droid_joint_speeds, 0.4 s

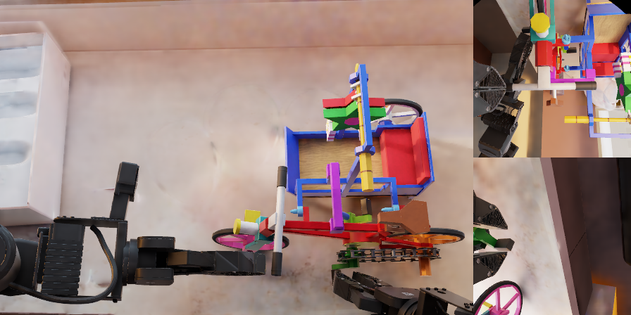R joints 7 -75 46 -139 80 -5 37, 240 -122 62, 38 42 -82, -2 89 45, 31. L joints -38 73 -70 -125 133 34 -8, 245 16 226, 2 -97 -25, 1 -25 97, 3. Camera 159 0 909, 32 6 -94, 2 -100 -6

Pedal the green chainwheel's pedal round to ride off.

[-0.05, 0.15, 0.03, 0.11, 0.04, -0.08, 0.02, 0.70, 0.00, 0.00, 0.00, 0.00, 0.00, 0.00, 0.00, 0.98]
